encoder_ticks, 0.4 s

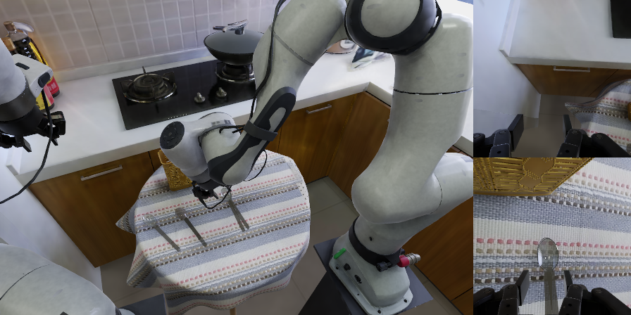R joints -1 25 53 -135 -49 125 84, 315 -22 67, 14 -35 -93, 8 -93 36, 45. L joints -41 -66 33 -159 51 110 -46, 371 388 358, 39 16 -90, 21 -97 -8, 50. Camera -197 92 791, 65 -21 -73, -30 -95 0
2034,2332,2655,514,1489,3473,2999,45,1577,1302,2428,244,2627,3302,1528,50

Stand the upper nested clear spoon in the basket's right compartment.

2062,2358,2620,532,1445,3465,3021,45,1571,1273,2433,242,2611,3302,1549,50
